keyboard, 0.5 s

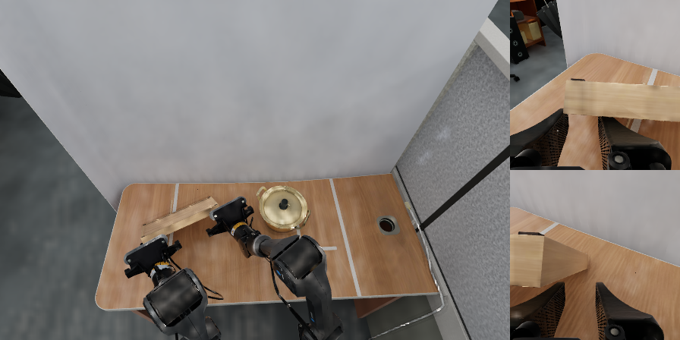R -102 938 471, -48 50 72, 84 3 54, 30. L -318 906 340, -49 42 76, 84 -1 54, 29. Camera 998, 1 82 57, 100 -1 0

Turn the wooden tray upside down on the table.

R> d25 f24 s41 k13 q3 l10 L> d27 f21 s43 k14 q4 l9
